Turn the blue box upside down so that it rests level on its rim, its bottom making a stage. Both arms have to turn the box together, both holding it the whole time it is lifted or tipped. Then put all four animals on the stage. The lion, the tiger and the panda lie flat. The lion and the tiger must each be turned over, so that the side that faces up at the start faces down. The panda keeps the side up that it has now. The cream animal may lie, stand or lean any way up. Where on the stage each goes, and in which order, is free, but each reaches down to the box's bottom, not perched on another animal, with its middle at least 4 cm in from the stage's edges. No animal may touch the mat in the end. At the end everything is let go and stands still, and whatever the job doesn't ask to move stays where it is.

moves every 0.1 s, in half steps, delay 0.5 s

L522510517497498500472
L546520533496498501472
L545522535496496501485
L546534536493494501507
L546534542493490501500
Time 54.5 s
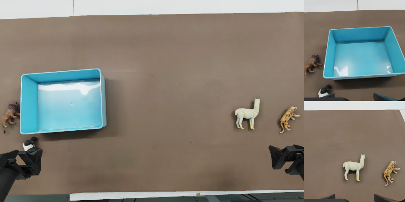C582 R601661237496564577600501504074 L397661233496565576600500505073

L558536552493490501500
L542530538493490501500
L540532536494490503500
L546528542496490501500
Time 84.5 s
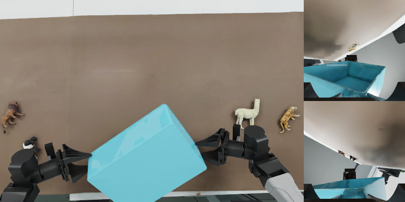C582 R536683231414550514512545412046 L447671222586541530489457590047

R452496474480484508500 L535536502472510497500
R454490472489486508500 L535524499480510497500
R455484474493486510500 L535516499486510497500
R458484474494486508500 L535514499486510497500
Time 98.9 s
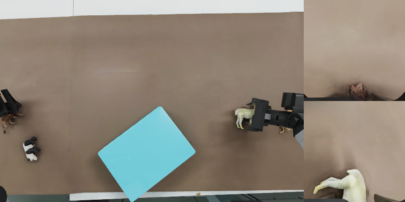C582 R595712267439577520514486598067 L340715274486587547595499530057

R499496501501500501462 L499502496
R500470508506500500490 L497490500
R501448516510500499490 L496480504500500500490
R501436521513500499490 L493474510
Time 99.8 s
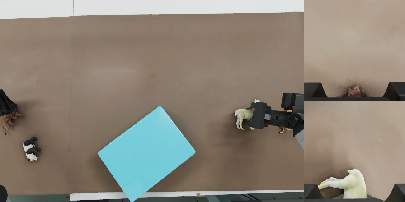C582 R595712266440577519514487598039 L340714274486588546595499530033

R500448514514500500490 L497482503
R500450514514500500490 L497482503
R500450514514500500490 L497482503
R500452514513500499490 L497482503
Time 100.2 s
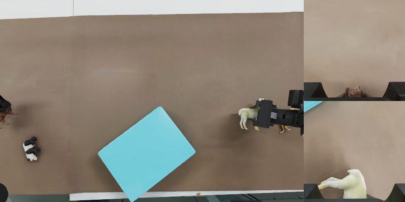C582 R596702267440577519514488598039 L340704274486588546595499530033

R500462511511500500490 L497484503
R499480504506500500490 L499486501
L497488500
R499508499 L497488500
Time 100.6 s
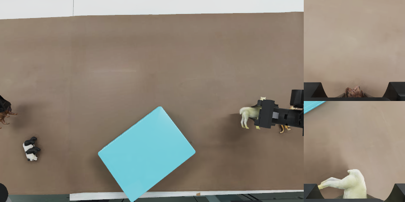C582 R596700267440577520515486598039 L340704274486588546595499530033

R499508499 L497488500
R499508499 L497488500
R499508499 L499488501
R499508499 L500490500
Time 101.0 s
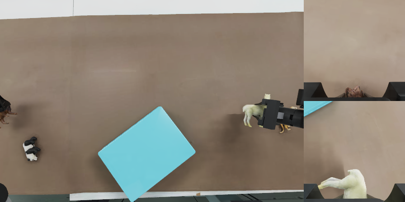C582 R596694269440576525515480597039 L340704275486587547595499530033

R499508499 L500490500
R499508499 L500492500
R499508499 L500492500
R499508499 L500494500
R499506499
R499508499
R500506500
R500506500
R501506499
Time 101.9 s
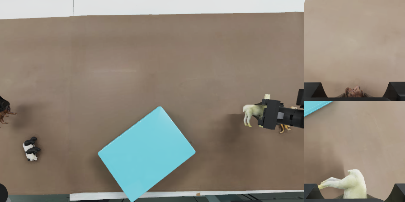C582 R596694269440576525515480597039 L339703275486587547595499530033

R501506499
R475496488497496500490
R449484479497494500490
R451482478497494500490
R444470471
R445456466501498499490
R441444465501498499490
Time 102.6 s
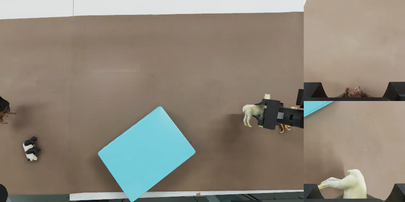C582 R595694269440576525514480597039 L339702275485587547595499530033

R458448477
R458450474
R455452471503500497490
R447446465
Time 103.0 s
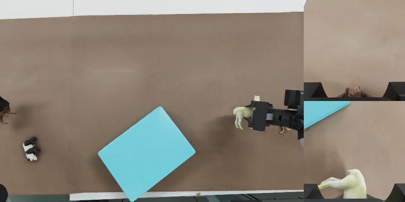C582 R585694266438576519510484598039 L339702275485587547595499530033

R461454471
R460456470501500496490
R455458471
R448454469503500494490
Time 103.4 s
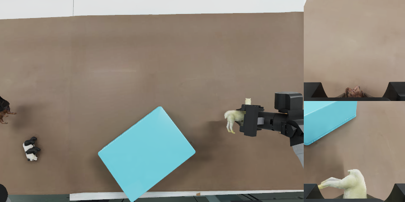C582 R575689262437575517507484598039 L339702275485587547595499530033

R461452477506502497490
R457446478509502497490
R452444477509502497490
R445442478509502497490
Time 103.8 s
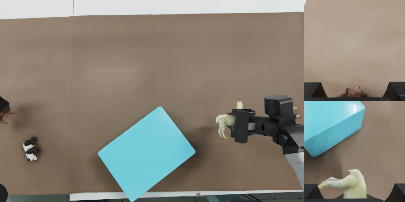C582 R565685258436575515504484599039 L339702275486587547595499530033

R458446485510502499490
R455446488510502499490
R449450485510502499490
R441450485511502500490
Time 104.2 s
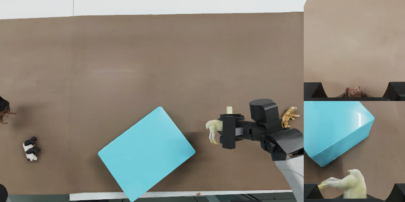C582 R555683253436576511501487599039 L339702275486587547595499530033

R454460486510502499490
R454462486508502500490
R448464489508504500490
R438466488508502500490
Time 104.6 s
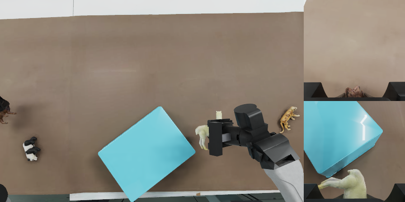C582 R545680248436577508498488599039 L339702275486587547595499530033

R427474482507500499490
R423486480504500499490
R439498489
R445510492501502496490
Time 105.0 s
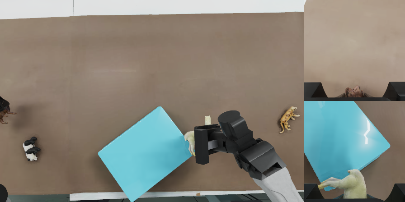C582 R535678244436577506495488599039 L339702275486587547595499530033

R449512496503502497490
R458508502
R467512501503500497490
R474514505
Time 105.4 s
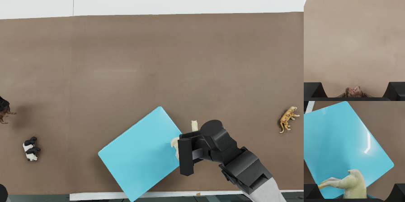C582 R521675238435576505491485598039 L339702275486587547595499530033

R477516508504500499490
R486512508
R493514507
R497518508503502497490
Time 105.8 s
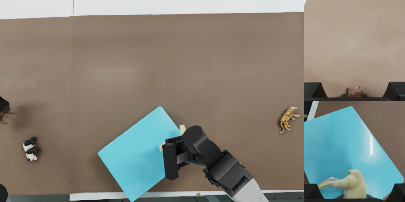C582 R512678235435576502488487598039 L339702275486587547595499530033

R501526507
R506534503500500494490
R507536502499500493490
R508536500499500493490
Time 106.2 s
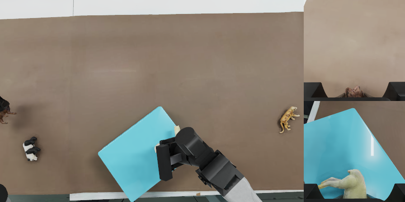C582 R509680234435576502487486598039 L339702275486587547595499530033

R507534502499500493490
R508530500499500493490
R507526502500500494490
R507522502500500494490
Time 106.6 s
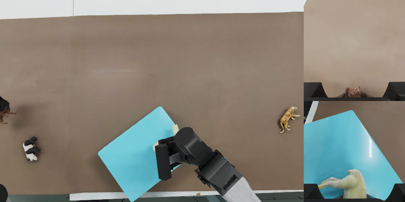C582 R507680235433575503487485598039 L339702275486587547595499530033

R506520500500500494490
R507518502500500494490
R508520500500500494490
R507518502500500494490
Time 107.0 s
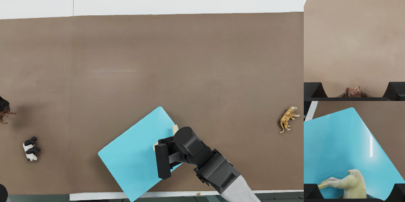C582 R507682235434575502487485598039 L339702275486587547595499530033

R506514503
R503506503503500497526
R501500501501500499526
R501500501501500499525
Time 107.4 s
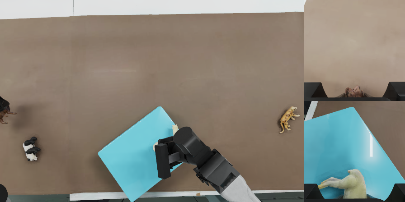C582 R507683235434575502487485598039 L339702275486587547595499530033

R500498500500500500505
hold
hold
hold
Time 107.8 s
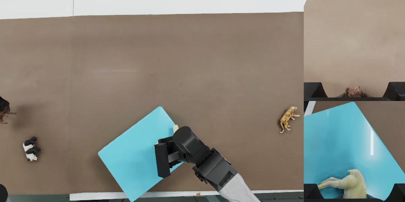C582 R508685235436576502486486598050 L339702275486587547595499530033

hold
hold
hold
hold
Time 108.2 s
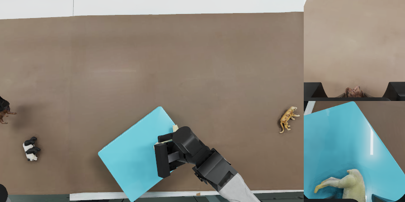C582 R508685235436577502486486598065 L339702275486587547595499530033

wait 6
R503474506503502503500
R504450513506502506500
R513422513507502507500
R517402512507502507500
R520404509507500507500
R512422516508500509500
R507448516508500509500
R504466510498506507500
R503472506490514507500
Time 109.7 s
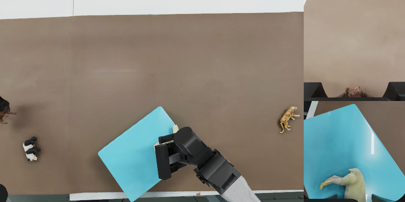C582 R509680234437578501486487598065 L339702275486587547595499530033

R501470507481524510500
R501478507473530509500
R501484504466534508500
R499486501465536506500
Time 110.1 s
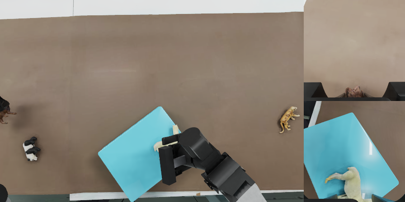C582 R511671234436577503487485598065 L339702275486587547595499530033

R497482500463538508500 L526486492506498489490
R497480497464538509500 L551470484513494476490
R499484501474530508500 L548466487513494476490
R500486500477526508479 L555448491516494476490
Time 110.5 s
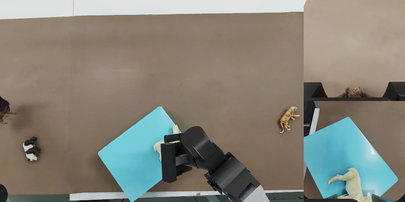C582 R511667234435576503496493600065 L339702275486587547595499530033

R500486500479524510479 L564442491517494475490
R500486500479524510493 L575446483516492471490
R500484500479526510508 L585444485518494469490
R499482499477526508500 L592444486518494469490
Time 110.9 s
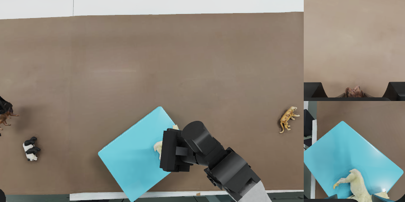C582 R511665234434575502513509599065 L343702272490587548595493531033

R500480497474526508500 L596446488516494468490
R501482499481520507500 L572462494510496476490
R501482501483520508500 L569464491510496476490
R500484500483520508500 L574464487512496475490
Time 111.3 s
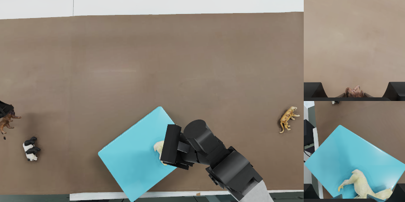C582 R511665233433574502523519595045 L351695269498584554592480534033

R499482499481522510500 L585458479512494469490
R500482497479524510500 L592446483515496469490
R504482493474524508500 L594442482515494466490
R507476490473524507500 L594446482515494466490
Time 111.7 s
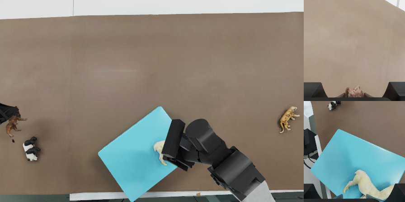C582 R510663232432573502533528590044 L363687267507579561588466534033

R507476493480518505500 L567466486508496473490
R503474494481518507500 L567470486508496473490
R499472499481520510500 L571470484509496472490
R500472497477522508500 L585462476509496469490
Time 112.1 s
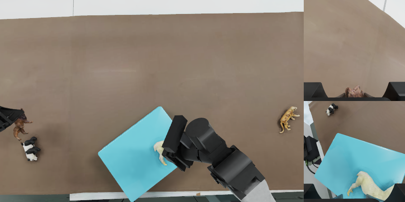C582 R509662231430572503540536584044 L373681264514573566582454534033

R503476500481518507500 L568466484506498475490
R501474501481518507500 L568464484506496475490
R500480500480520505500 L570466483508494473490
R499482499477522505500 L584464475508494468490
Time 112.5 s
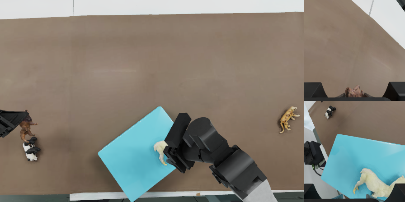C582 R510661230430572501547544576044 L383674262520566572575442532033

R500486500482518504500 L564472483505496473490
R500486500480518505500 L564474483505496473490
R501484499477520505500 L570480480506496472490
R501482499474522505500 L585480473505496468490
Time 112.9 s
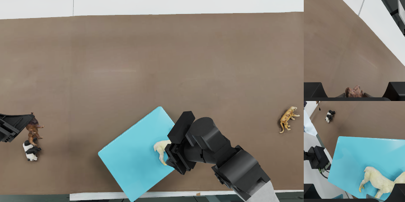C582 R510659228429571501552551568044 L393667259526559577568432529033

R501482496473522504500 L592478472506494466490
R501482496472524505500 L588480473506492466490
R500478497473524507500 L585488473503490466490
R500480497473524507500 L580500476501488466490
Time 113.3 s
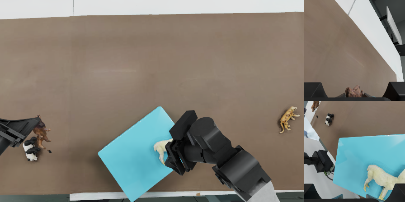C582 R509658227429570501557557559044 L403662257531550581559423525033

R501480496472524505500 L578506477501486466490
R504480493472524505500 L577510479501484466490
R504476493473524504500 L575510480501484466490
R506472492473524504500 L574510482502484468490
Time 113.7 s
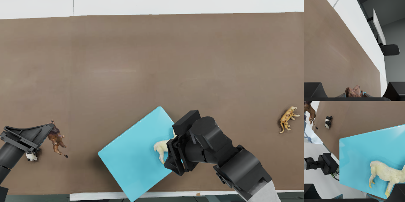C582 R509657226429570499562564546044 L419656252538538584547414517033

R507466490474522505500 L571512481502482468490
R509466489472524505500 L570514483502482468490
R510466487469524502500 L565514484501482469490
R510464487467524501500 L564514486501480469490
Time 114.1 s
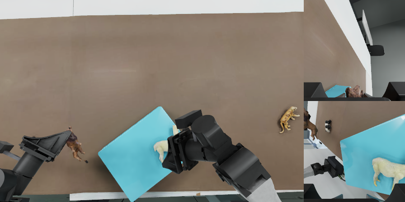C582 R508657225429570498566569530044 L434655247543526587533406511033

R506460489470524501500 L565516487501480469490
R501458496473524504500 L567528491499480470490
R500466500472524502500 L565540495495480472490
R500474500472524502500 L564542494496480473490
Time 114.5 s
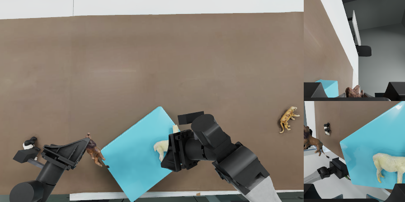C582 R507657224429570496569571514044 L449654242545513589518402505033

R500478503473524504500 L561538494498482474490
R501482504476522504500 L551538495496482479490
R506484500479518501500 L537540501493482484490
R507476499483516503500 L528532503495484486490
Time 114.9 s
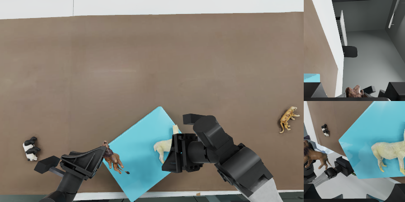C582 R508654221430571492572570496044 L464650237544497590501400497033

R509472497484514504500 L524522505497486486490
R509474497487514504500 L523518503500488486490
R510476496487512504500 L523514503499490487490
R510474496490512504500 L521510505499492490490
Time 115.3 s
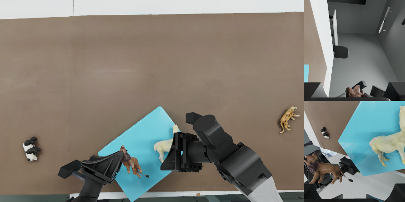C582 R507654221430571490571567480044 L476652234540488591487401493033

R510466496494510506500 L521504505500492489490
R511464497496510507500 L521498505502494487490
R513464496496508507500 L523502503500494489490
R511464495496508507500 L521506502500494492490
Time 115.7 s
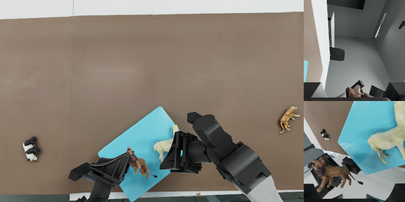C582 R507654221431571488571565471044 L480655232535485592481402491033

R513466496498506507500 L515504505500494492490
R513466496500506506500 L511504506500496494490
R513466496501504507500 L507504507
R513466499501504507500 L508504506
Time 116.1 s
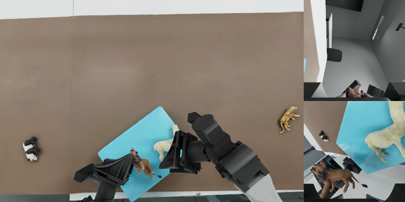C582 R506655220431571488570562466044 L483655232533482593477403490033

R510470499503504506500 L508504506
R507482499 L508504506
R501496499 L507506504
R500506500 L504502501
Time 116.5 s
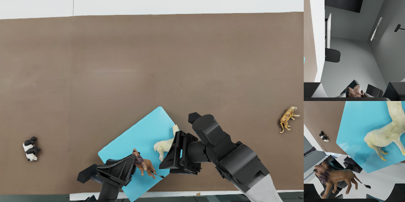C582 R506654220431571487570562463044 L484655231531481593475404489033

R499508501
R499506501
R499504501
R499504501
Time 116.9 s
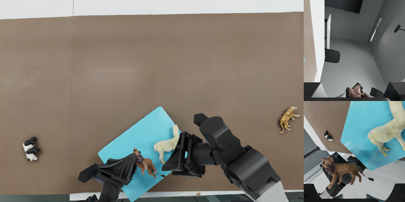C582 R508650220428569490567564463044 L485655232531481593475404488033

R499504501
R499504501
R499504501
R499504501
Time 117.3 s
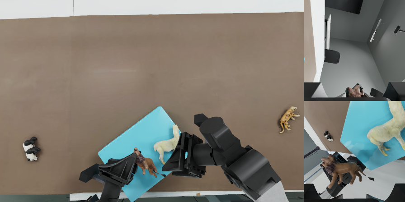C582 R508650220428569489567564462044 L485655232530481593474404488033

R499504501
R499504501
R499504501
R499504501
R499504501
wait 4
R494506500
R490510501
R487514501497500497500
R486518500496500496500
R482522501494500494500
R480518500
R479512498
R483506497
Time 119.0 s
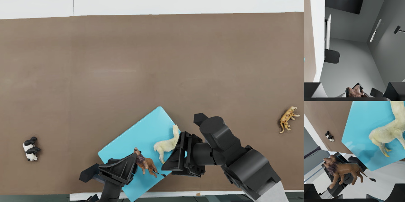C582 R508649220428568490566565463044 L485655232530481593474404489033

R482504498500500500500
R480506497
R479512498497498497500
R480516497
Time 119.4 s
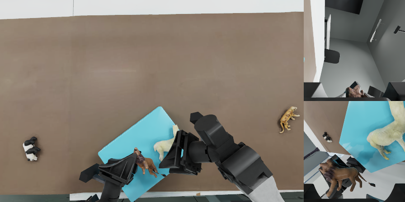C582 R506653221429570488568562461044 L485655232530481593474404489033

R480518497
R482514495
R485508495
R485512495499500496500
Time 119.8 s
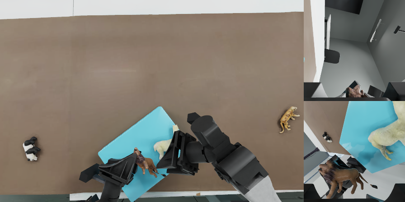C582 R504653220429569488567563461044 L485655232530481593474404489033

R485518495
R482520495
R482518495
R486514497
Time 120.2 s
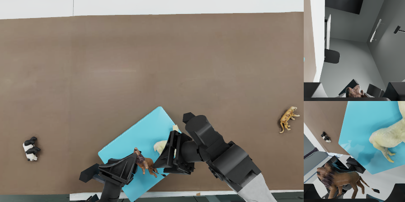C582 R501655220429570487568562461044 L485655232530481593474404489033

R487520496
R486524494
R487524493496500496500
R493520493494500494500
